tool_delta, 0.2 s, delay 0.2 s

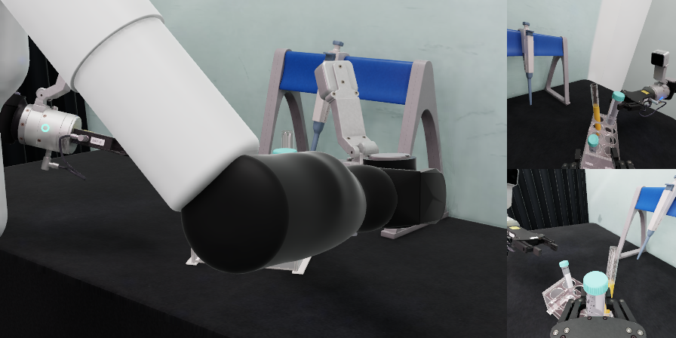R 45 269 1117, -41 13 90, 91 -1 42, 26. L -123 269 1198, 97 21 -10, -5 -20 -98, 45. Camera 410, 0 23 97, 100 -1 0

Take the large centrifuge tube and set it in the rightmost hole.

R476499504500500500490 L491493494499501498501
